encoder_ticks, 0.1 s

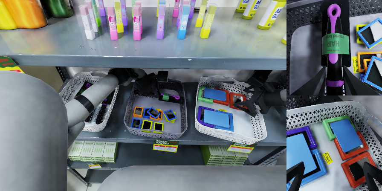R joints 37 58 53 -139 24 36 -54, 457 -338 129, 64 38 -67, 68 -69 26, 86. L joints -26 27 -33 -98 -16 16 -74, 541 -4 67, -2 -60 -80, -97 21 -14, 24. Torso joints 709. Base. Camera 64 62 547, 70 0 -72, 0 -100 0
2468,2705,2646,466,2325,2453,1436,86,1749,2353,1673,929,1863,2231,1206,24,709,0,0,2048

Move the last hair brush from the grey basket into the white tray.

2468,2705,2646,466,2325,2453,1436,87,1750,2397,1680,822,1874,2362,1262,3,709,0,0,2048
